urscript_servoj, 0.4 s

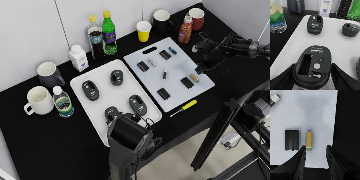R joints 15 71 -40 -7 45 18, 250 -249 81, 34 2 -94, 5 -100 0, 36. L joints -67 97 -15 -77 -63 8, 256 183 35, 90 8 -44, 13 -99 9, 60. Camera -196 373 952, 48 -30 -83, -53 -85 0
servoj([0.2602, 1.2452, -0.7040, -0.1226, 0.7780, 0.3064]) # right
rq_move(165) # right
servoj([-1.1758, 1.6940, -0.2562, -1.3398, -1.0955, 0.1395]) # left
rq_move(103) # left

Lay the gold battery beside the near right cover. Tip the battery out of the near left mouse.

servoj([0.3166, 1.3373, -0.7873, -0.1370, 0.8261, 0.4533]) # right
rq_move(163) # right
servoj([-1.1892, 1.7629, -0.2473, -1.3561, -1.1217, 0.1551]) # left
rq_move(206) # left
